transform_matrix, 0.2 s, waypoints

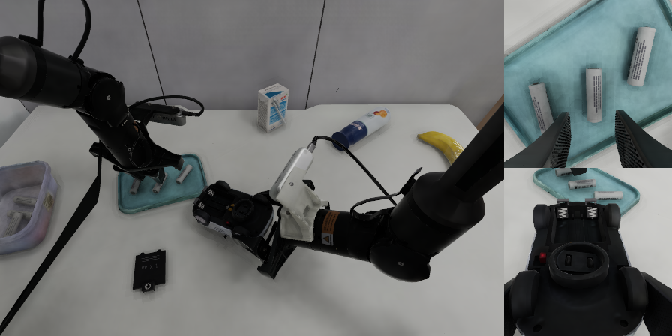R 243 -24 68, 45 75 -49, 87 -48 8, 80. L 353 175 51, 19 -4 -98, -21 -98 0, 33. Camera 3 -15 465, 66 -2 -75, -2 -100 1
right matrix: 0.175 0.874 0.454 0.243 0.462 -0.480 0.746 -0.024 0.869 0.079 -0.488 0.068; gripper: 0.080
left matrix: 0.958 -0.213 0.190 0.353 -0.208 -0.977 -0.044 0.175 0.195 0.002 -0.981 0.051; gripper: 0.033

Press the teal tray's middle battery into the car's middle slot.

right matrix: 0.175 0.874 0.453 0.243 0.462 -0.479 0.746 -0.024 0.870 0.079 -0.487 0.068; gripper: 0.038
left matrix: 0.953 -0.217 0.210 0.358 -0.211 -0.976 -0.050 0.172 0.216 0.003 -0.976 0.053
